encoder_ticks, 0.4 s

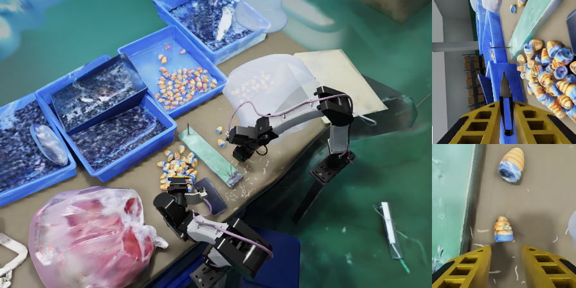R joints 50 106 66 -33 13 33, 277 -35 47, 36 7 -93, 26 -97 2, 33. L joints 13 65 16 20 50 110, 294 251 139, 73 -61 -31, -26 17 -95, 13. Camera -168 474 1188, 40 -34 -85, -64 -77 0
2616,3258,2799,1678,2197,2425,33,2201,2783,2228,2277,2616,3305,13

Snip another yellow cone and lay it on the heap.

2622,3228,2793,1688,2207,2435,31,2201,2783,2228,2277,2616,3305,10
